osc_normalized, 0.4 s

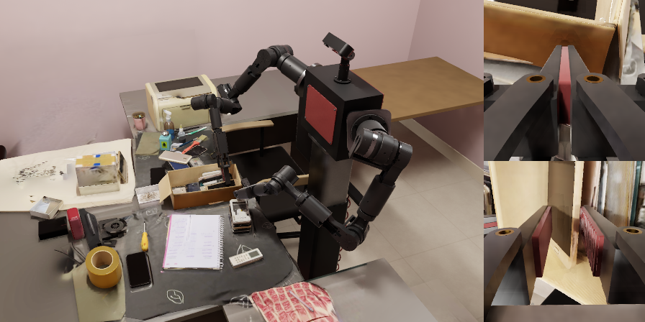R 374 -131 74, 0 50 -86, 1 -86 -50, 24. L 361 -41 63, 13 -77 -62, -99 -15 -1, 0. Camera 869 1408 1282, -29 -77 -56, -94 35 0

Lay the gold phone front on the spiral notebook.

[-0.002, 0.029, 0.004, 0.000, 0.000, 0.000, 0.40, 0.000, 0.000, 0.000, 0.000, 0.000, 0.000, 1.00]
